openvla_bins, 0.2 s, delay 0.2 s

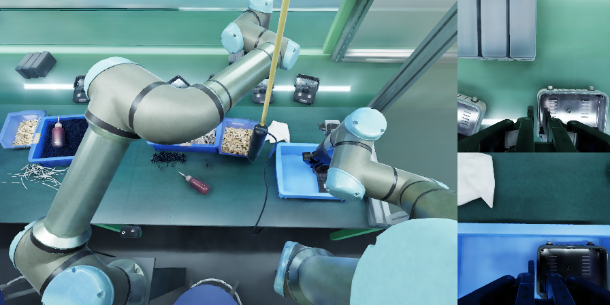R 295 39 778, 1 32 95, 100 3 -2, 13. L 92 -304 951, 0 45 89, 100 2 -1, 15. Camera 753, -1 -44 -90

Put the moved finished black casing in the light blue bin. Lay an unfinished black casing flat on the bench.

124 102 104 127 128 128 89 89 126 121 128 136 146 89
